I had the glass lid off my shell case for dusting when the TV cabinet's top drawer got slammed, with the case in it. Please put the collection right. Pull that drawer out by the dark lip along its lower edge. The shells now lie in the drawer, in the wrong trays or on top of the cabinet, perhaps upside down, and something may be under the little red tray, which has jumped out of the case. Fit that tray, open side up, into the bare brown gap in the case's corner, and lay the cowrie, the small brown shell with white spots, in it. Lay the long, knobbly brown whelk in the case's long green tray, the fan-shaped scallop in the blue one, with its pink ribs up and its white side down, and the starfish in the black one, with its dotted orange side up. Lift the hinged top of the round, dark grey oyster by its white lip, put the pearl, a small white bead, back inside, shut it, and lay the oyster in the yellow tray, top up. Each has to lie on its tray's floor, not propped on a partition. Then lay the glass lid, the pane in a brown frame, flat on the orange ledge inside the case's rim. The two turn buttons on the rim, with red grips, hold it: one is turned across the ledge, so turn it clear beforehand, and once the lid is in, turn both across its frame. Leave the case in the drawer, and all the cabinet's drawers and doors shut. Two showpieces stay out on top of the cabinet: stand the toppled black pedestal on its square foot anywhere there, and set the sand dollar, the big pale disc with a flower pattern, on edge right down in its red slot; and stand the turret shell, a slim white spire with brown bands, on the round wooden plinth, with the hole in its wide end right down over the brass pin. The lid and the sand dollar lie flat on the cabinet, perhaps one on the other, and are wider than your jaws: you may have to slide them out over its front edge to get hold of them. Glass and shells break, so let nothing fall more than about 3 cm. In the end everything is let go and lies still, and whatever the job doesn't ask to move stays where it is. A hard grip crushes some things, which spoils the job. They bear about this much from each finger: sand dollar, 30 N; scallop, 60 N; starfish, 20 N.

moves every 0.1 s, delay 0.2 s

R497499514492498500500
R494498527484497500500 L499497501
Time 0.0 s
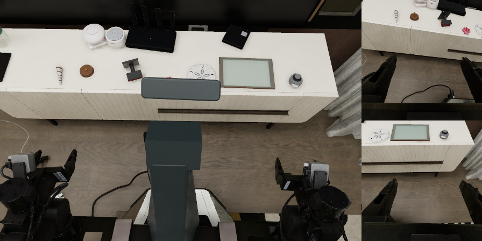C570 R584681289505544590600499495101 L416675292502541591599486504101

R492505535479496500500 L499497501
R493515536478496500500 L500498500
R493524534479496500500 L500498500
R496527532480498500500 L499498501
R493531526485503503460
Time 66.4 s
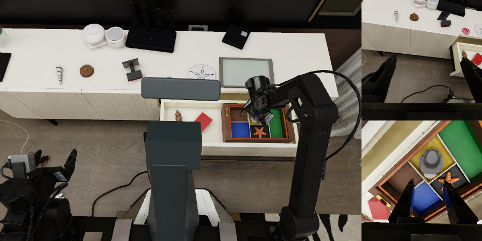C570 R572732343520594528579502438047 L416675292502540592599486504101

R462494488504488503500
R461496490503487503500
R461497491503487503500
R461499493504487502500
R461501493503487502500
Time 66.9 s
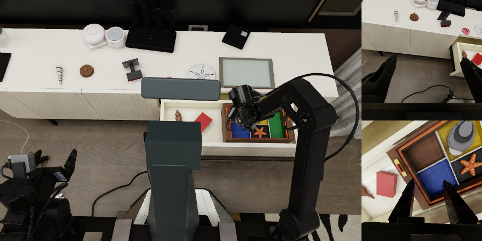C570 R555731339510593536589508455047 L416675292502540592599486504101

R460504494503487503500
R460506496503487503500
R461507497502487502500
R461508498502487502500
R461508503503488502500
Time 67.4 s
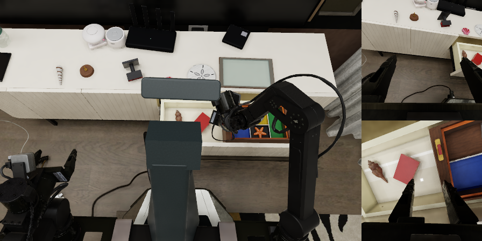C570 R537732337498591542596513477047 L416675292502540592599486504101

R461509504503488502500
R461510505503488502500
R462511505502488503500
R462513507502488503500
R464513509503489502500
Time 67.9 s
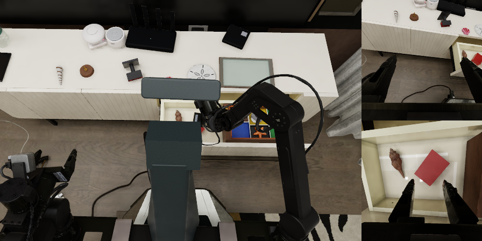C570 R520735340486588545599517498047 L416675292502540592599486504101

R477509505501494501500
R480510505501495501500
R479509508501493502500
R479510508501493502500
R487507504501497501500
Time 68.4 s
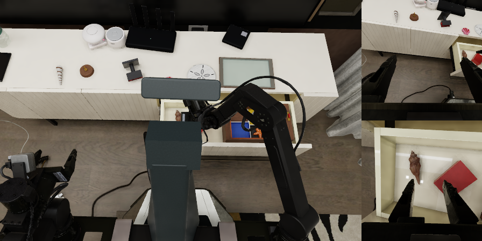C570 R508740345477586546597519512047 L416675292502540592599486504101

R490506503500498500500
R489505504500497500500
R488504505501496501500
R490505504501497501500
R492505503500498501500
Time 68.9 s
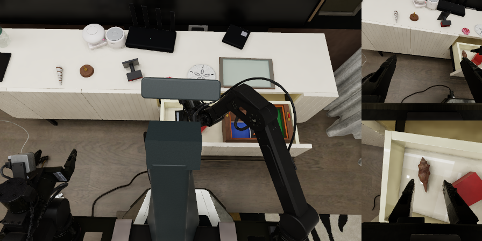C570 R503742348474585545596520518047 L416675292502540592599486504101

R492504503500498501500
R493503503501497500500
R493503503
R495502502
R497501500
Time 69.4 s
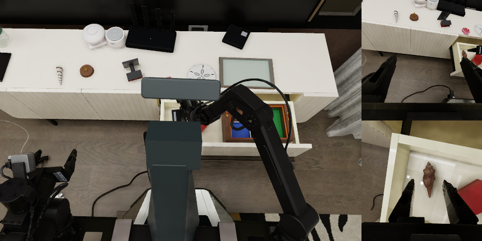C570 R500744350472585545596520522047 L416675292502540592599486504101

R498500500
R498500500
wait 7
R499509498500498501500
R498516497500497501500
R499520497499498500500
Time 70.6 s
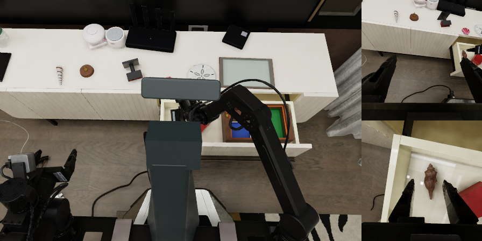C570 R498744350470584545595521524047 L416675292502540592599486504101

R501519497
R502516500
R502511502
R502508502
R502508501
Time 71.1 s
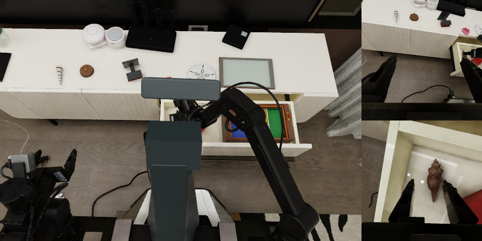C570 R497752348469585543594521526047 L416675292502540592599486504101

R502508502
R502509502
R502507502
R502504502501500500478
R501502502501500500478
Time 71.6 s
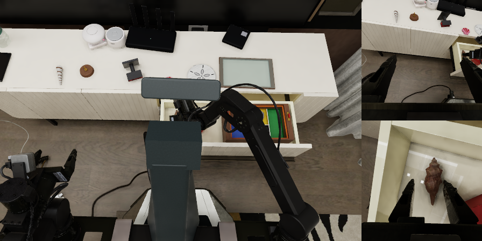C570 R497755348469585543594521526042 L416675292502540592599486504101

R502501502500501500488
R502501501500501500495
R502501501500501500495
R502501501500501499495
R502501501500500499505
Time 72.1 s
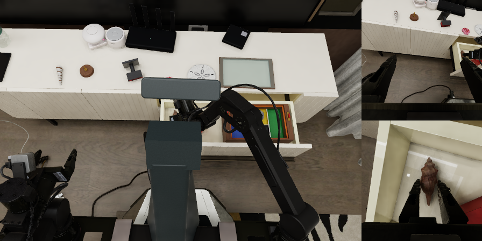C570 R497755348469585543594521526029 L416675292502540592599486504101

R502500501
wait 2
R501486501
R501471501
R505462498
R508457499502501501500
R516464493502502501500
R523472488502502500500
R529479486
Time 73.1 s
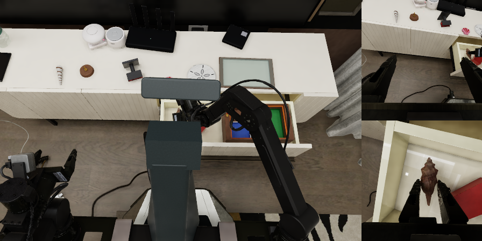C570 R503744346472586543595519525029 L416675292502540592599486504101

R531481487501502499500
R533482490501503499500
R533483492502503499500
R535485493502503499500
R535486494502503499500
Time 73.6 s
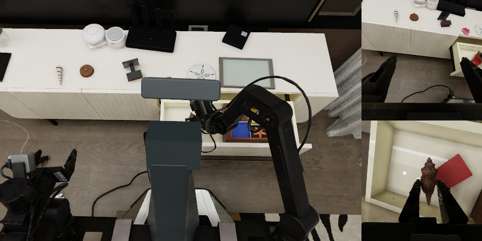C570 R517738338476586544596516521029 L416675292502540592599486504101

R536486495501503499500
R536487495501502499500
R536487497502503499500
R537489498502503498500
R537490499502503498500
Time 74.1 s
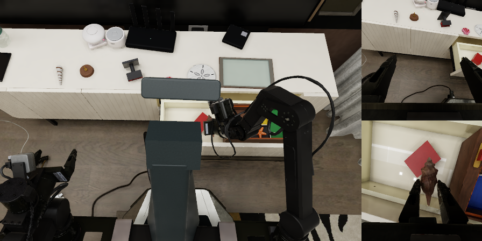C570 R534735334481587545598513517029 L416675292502540592599486504101

R537491500501503499500
R537492501501503499500
R538492503502504498500
R539493504502504498500
R538495504502503498500
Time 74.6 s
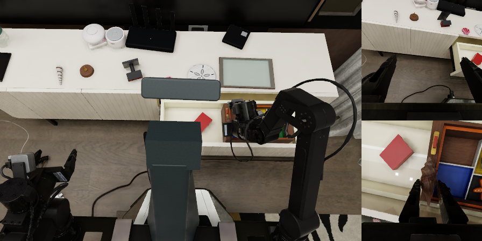C570 R552732333486587547599509513029 L416675292502540592599486504101

R539496506502504498500
R539497506501504498500
R539498508501504498500
R539498508501504498500
R538500510501504497500
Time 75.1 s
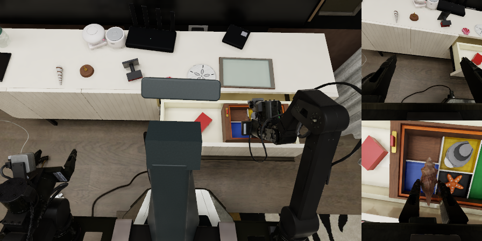C570 R570732334490587548599506509029 L416675292502540592599486504101

R538501512502503497500
R533502513501503498500
R529504511500503498500
R522504510
R513503506
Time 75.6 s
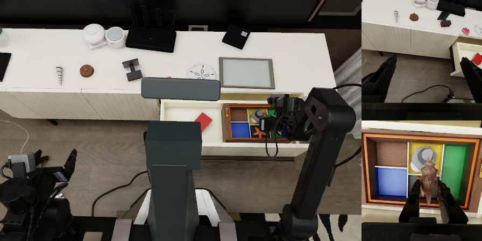C570 R586732339496587550600502505029 L416675292502540592599486504101

R510503505500501500500
R508502505500501500500
R509502505
R507502505
R506502504500500499500
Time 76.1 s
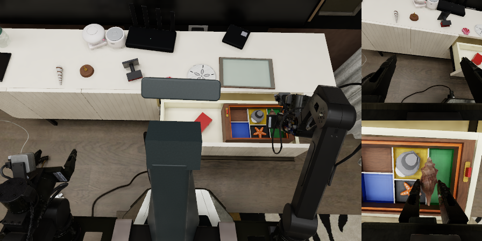C570 R593734341498587550600501503029 L416675292502540592599486504101

R505502504
R505502504
R506501504
R503501502
hold
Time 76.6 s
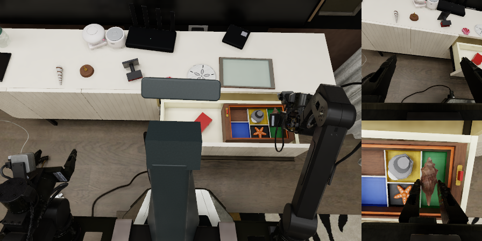C570 R596734343499587550600500502029 L416675292502540592599486504101

hold
R498499501
R498499501
R498499501
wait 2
R502508498501501500500
R504515496
R504519492499502500500
R503519492
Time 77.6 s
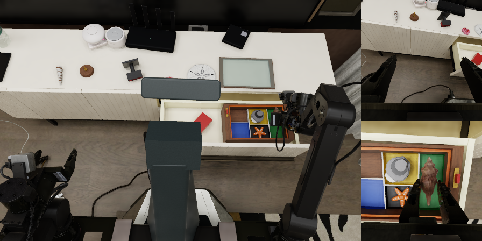C570 R597736344499585552600499503029 L416675292502540592599486504101

R502515495
R502512496
R501508497
R501508497
R501509498
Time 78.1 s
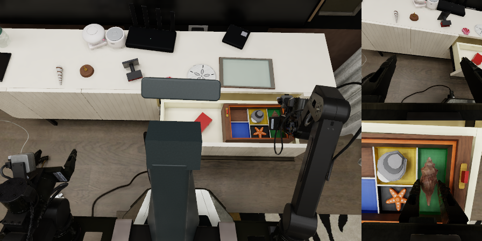C570 R597742342499586551600500502029 L416675292502540592599486504101

R501510498
R501509497
R501506498499501500514
R500503499500501500506
hold
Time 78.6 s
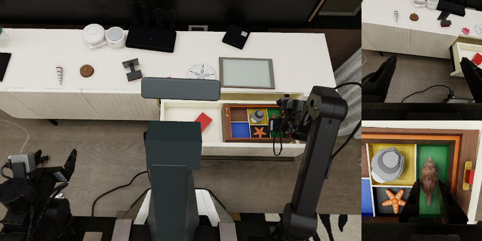C570 R598745342499586550600500501033 L416675292502540592599486504101

hold
R501501498
R501501497
R501501498
hold
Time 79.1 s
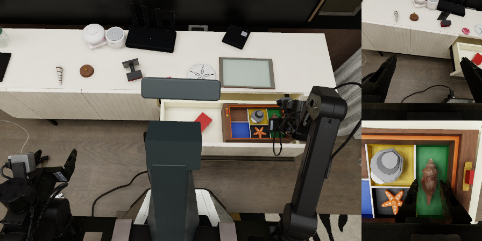C570 R598745342500586551600500501035 L416675292502540592599486504101

hold
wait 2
R500486500
R500472500
R494463504501499500533
R488460510504499500533
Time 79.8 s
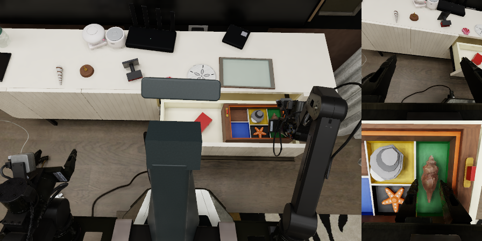C570 R597743340500588548600500500035 L416675292502540592599486504101

R477471512505499500520
R467481514505499500500
R461488513504498501500
R460491512504497501500
R460491513505497501500
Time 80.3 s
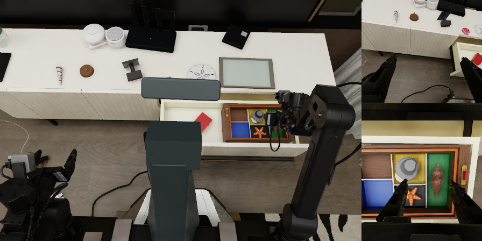C570 R588732344502585552600499499068 L416675292502540592599486504101

R460492512504497501500
R460491513504497501500
R460492512504498502500
R460493511504498502500
R460494510503497501500
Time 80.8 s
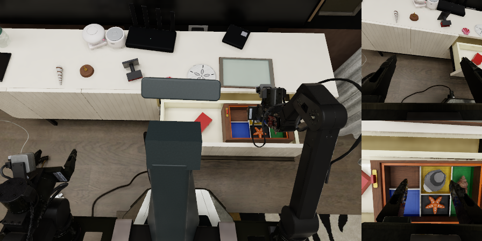C570 R572729351501582558600499500068 L416675292502540592599486504101

R460495510503497501500
R460495509503498501500
R460495509503498501500
R460496509502498501500
R460496509502498501500
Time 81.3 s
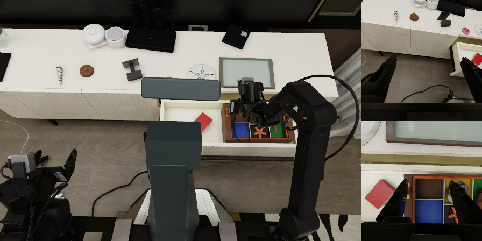C570 R554725357500578563600499501068 L416675292502540592599486504101

R460496509503498501500
R460496509503498501500
R461496509502498501500
R461496509502498501500
R461496509503498501500
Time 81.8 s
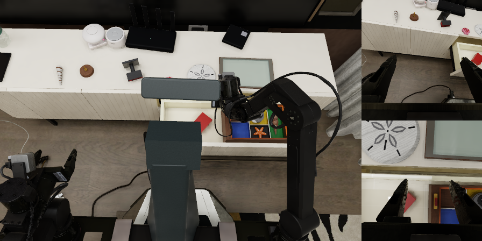C570 R539723362500575567600499501068 L416675292502540592599486504101

R461496508503498501500
R461497508
R461497508502498500500
R461496509503498501500
R461497508503498501500
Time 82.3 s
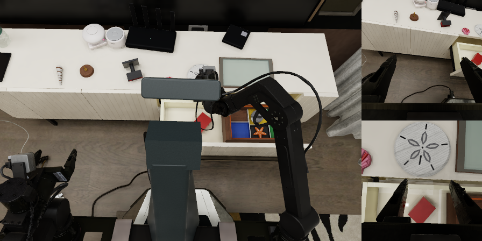C570 R520720368499571571600500502068 L416675292502540592599486504101

R461497508503499500500
R461498508502499500500
R461498507502498501500
R464499507502498501500
R469499505502499500500
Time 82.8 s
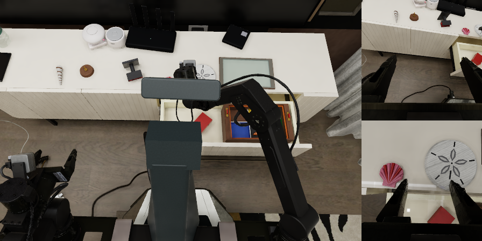C570 R505718373498567574600500503068 L416675292502540592599486504101

R475500504
R484501501
R487501501501499500500
R488500502
R487499502
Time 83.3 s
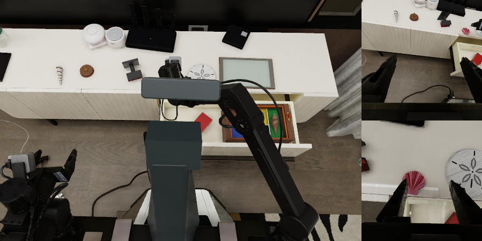C570 R496717376498565576600500503068 L416675292502540592599486504101

R489499501
R490499501501499500500
R491500501
R491500501
R492499501
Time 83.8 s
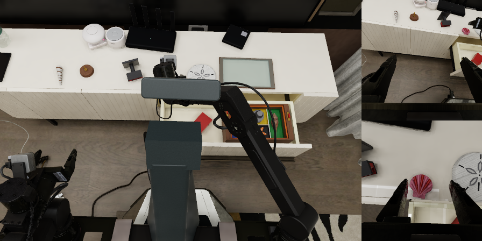C570 R491716377497564577600500504068 L416675292502540592599486504101

R494499500
R497500500
hold
hold
hold
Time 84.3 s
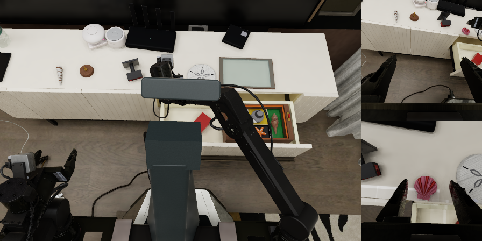C570 R489716378497564577600500504068 L416675292502540592599486504101

hold
R498509499
R497517499
R498521499
R498520498
R499516499
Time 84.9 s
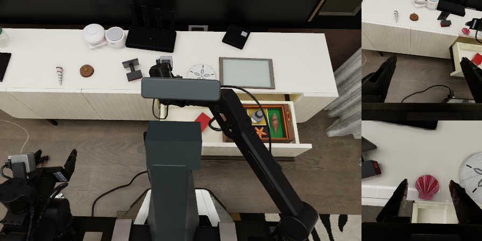C570 R488720377496564576600500505068 L416675292502540592599486504101

R501513501
R501510501
R501509501
R501509501
R501510501
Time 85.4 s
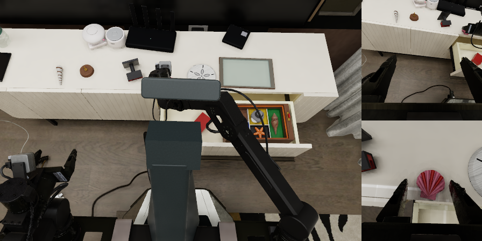C570 R488725377496564576600500505068 L416675292502540592599486504101

R501509501
R501506500501500500479
R501502501501500500479
R501501501500500500488
R501501501500500500495
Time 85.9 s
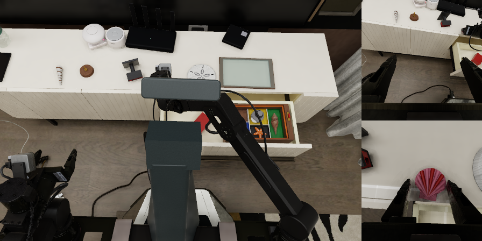C570 R487728377496564577600500505052 L416675292502540592599486504101

R501501501500500500495
R501501501500500500495
R501500501500500500505
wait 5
R500485500
R500471500
R504464497500496500500
R507461497501493500500
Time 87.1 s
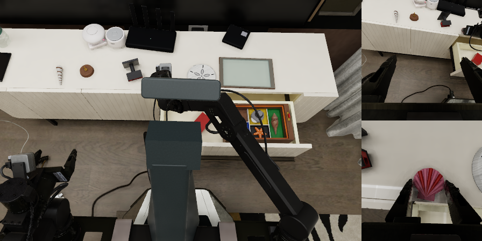C570 R489727377498565576600498505052 L416675292502540592599486504101

R514468493501488500500
R519478490500483500500
R525485488500482499500
R530488491500483498500
R530489491500482498500
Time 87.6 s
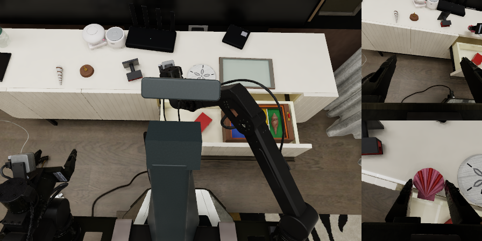C570 R495718370477567571594496534052 L416675292502540592599486504101

R529490490500482499500
R529492490500483499500
R529494490501483498500
R529495490501483498500
R529497490500483498500
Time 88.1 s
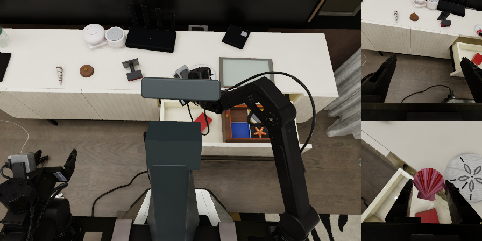C570 R505717364458569559578493563052 L416675292502540592599486504101

R529498490500482497500
R529499490499482497500
R529500489499483497500
R529501489499483497500
R528502488499482497500
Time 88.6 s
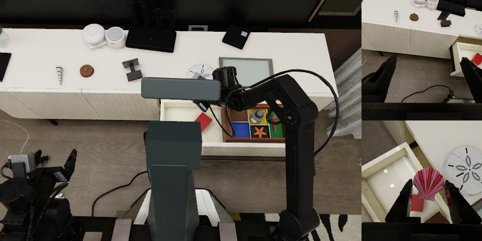C570 R517718357443572541550491586052 L416675292502540592599486504101

R528503489499483497500
R527505490499483497500
R527505491499482498500
R527506490499483497500
R527508490499483497500
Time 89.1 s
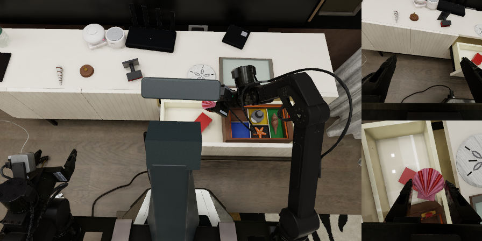C570 R529721349436575517516490598052 L416675292502540592599486504101

R525510488498482497500
R526512488497482496500
R525512487497482496500
R525513487497482497500
R525514487497482497500
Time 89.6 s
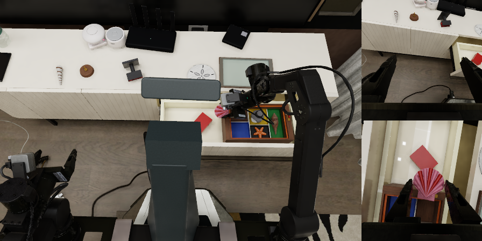C570 R541725342439579495480491598052 L416675292502540592599486504101

R525515487497483497500
R523516488497484497500
R520515489498486497500
R516513491498489497500
R509507495498494498500
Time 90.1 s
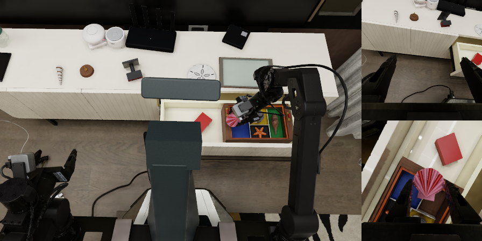C570 R553731336447581475450494586052 L416675292502540592599486504101

R506506496499495499500
R507506496499494499500
R508506495499494498500
R507506496499495498500
R505505496499495499500
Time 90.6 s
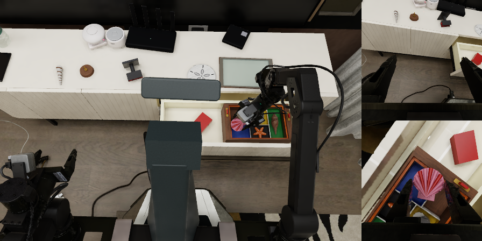C570 R557734333453582467439497580052 L416675292502540592599486504101

R505505496499495499500
R506505496499496499500
R504504497499497499500
R502502499
hold
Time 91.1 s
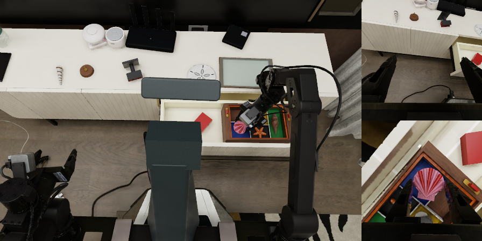C570 R560736332456582464434498576052 L416675292502540592599486504101

hold
hold
hold
R501508499
R501515499
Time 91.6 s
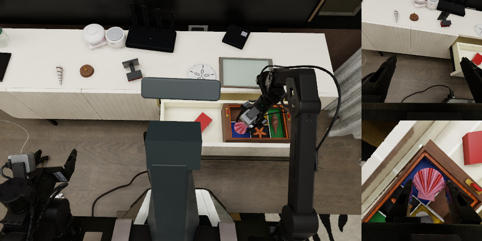C570 R560736332456582463434499575052 L416675292502540592599486504101

R501518499
R501512499
R501510499
R501509500
R501509500
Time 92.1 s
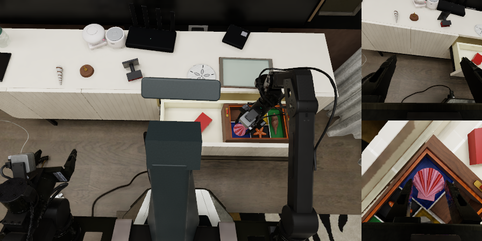C570 R560741331456582462434499575052 L416675292502540592599486504101

R501506500
R501506500
R500507501
R500509501
R500507501
